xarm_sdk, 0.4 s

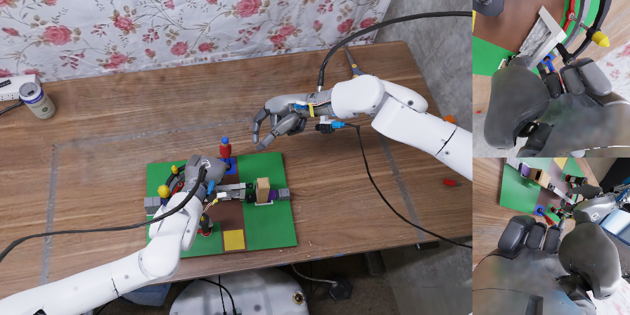R 527 -88 264, -50 51 -70, -83 -7 55, 24, tips -67 -148 224, -63 -180 226, -24 -140 128, -9 -151 127, 10 -155 115. L 488 16 118, 0 1 -100, 100 -7 0, 11, tips -62 162 205, -62 182 206, -31 151 116, -11 156 108, 6 158 101. Camera 112 38 1037, 45 -8 -89, -17 -98 0
right.set_servo_cartesian([526.6, -87.8, 264.0, 141.9, 27.6, -105.1])
right.set_gripper_position(212)
right.move_thumb(-67.0, -147.6, 224.3)
right.move_index(-63.1, -180.2, 226.3)
right.move_middle(-23.8, -140.1, 127.6)
right.move_ring(-8.9, -151.2, 126.9)
right.move_little(10.0, -154.8, 115.2)
left.set_servo_cartesian([488.0, 15.9, 118.3, -179.8, -0.7, 86.0])
left.set_gripper_position(100)
left.move_thumb(-62.4, 162.0, 204.6)
left.move_index(-62.3, 182.1, 205.6)
left.move_middle(-30.5, 151.2, 115.5)
left.move_ring(-10.7, 155.9, 108.2)
left.move_little(5.9, 158.2, 101.2)

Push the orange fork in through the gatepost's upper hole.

right.set_servo_cartesian([541.8, -199.3, 242.0, 153.5, 11.5, -94.9])
right.set_gripper_position(282)
right.move_thumb(-67.6, -146.4, 224.6)
right.move_index(-63.7, -181.8, 226.8)
left.set_servo_cartesian([488.1, 16.0, 118.1, -179.7, -0.7, 86.0])
left.set_gripper_position(0)
left.move_thumb(-62.4, 161.9, 204.6)
left.move_index(-62.2, 182.0, 205.5)
left.move_ring(-10.8, 155.9, 108.1)
left.move_little(5.9, 158.3, 101.1)
